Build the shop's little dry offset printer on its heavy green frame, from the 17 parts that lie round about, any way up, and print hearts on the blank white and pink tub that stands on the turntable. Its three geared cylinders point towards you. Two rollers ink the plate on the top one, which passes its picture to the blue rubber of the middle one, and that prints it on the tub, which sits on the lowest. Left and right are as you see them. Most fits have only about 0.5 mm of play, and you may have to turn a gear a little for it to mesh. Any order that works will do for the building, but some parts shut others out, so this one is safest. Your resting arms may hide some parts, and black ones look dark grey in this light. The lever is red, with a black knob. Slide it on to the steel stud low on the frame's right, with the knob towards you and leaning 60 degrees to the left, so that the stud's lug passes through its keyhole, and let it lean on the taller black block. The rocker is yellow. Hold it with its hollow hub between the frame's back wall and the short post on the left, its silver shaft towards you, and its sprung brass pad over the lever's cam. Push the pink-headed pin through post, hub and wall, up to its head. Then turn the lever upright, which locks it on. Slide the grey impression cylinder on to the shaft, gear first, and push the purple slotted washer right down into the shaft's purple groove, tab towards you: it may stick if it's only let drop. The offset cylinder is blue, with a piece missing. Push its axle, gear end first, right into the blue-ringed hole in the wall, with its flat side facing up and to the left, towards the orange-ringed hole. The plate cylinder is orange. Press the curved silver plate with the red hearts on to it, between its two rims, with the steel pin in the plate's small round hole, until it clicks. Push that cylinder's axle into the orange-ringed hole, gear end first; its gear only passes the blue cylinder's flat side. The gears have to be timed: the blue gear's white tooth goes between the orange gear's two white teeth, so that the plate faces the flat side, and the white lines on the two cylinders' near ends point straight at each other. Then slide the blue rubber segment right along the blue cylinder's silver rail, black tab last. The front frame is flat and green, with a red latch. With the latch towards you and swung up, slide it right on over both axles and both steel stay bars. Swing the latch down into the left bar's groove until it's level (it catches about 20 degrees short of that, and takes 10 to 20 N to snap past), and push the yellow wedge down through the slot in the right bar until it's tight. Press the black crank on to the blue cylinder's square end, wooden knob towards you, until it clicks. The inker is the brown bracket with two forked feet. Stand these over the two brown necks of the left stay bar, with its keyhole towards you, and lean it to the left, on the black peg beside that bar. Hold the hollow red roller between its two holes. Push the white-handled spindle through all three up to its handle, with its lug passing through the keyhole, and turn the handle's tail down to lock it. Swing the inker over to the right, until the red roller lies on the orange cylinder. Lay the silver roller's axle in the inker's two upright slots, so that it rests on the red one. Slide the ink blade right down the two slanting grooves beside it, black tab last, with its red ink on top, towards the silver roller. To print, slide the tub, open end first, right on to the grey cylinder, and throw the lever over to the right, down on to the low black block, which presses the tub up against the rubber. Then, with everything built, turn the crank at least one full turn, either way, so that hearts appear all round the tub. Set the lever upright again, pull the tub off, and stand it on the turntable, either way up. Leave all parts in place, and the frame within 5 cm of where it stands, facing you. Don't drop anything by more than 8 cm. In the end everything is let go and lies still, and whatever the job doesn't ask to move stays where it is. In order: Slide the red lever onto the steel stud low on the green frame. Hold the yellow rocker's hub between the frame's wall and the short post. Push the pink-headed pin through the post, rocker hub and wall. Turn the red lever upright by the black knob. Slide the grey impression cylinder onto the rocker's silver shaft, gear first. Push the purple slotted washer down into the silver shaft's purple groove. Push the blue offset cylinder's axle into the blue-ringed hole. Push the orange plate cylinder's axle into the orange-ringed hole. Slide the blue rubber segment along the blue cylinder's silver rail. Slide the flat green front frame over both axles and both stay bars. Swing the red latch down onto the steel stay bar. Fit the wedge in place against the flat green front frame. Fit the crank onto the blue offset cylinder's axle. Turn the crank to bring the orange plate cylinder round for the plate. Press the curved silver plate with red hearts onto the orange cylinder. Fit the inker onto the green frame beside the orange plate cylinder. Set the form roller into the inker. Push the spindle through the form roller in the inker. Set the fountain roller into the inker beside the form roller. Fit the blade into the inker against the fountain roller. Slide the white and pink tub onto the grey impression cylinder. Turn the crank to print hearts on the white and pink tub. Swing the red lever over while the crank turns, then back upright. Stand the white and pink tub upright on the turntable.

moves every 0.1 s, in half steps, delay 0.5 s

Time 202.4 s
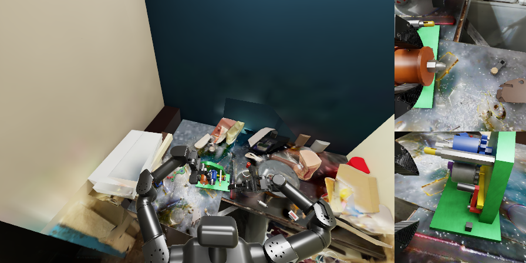C545 R559776374431571515572569506069e644710301 L513755383529596495406529515052e434704339

L506510506
L506510506
L506508506
L505508504
L503508505
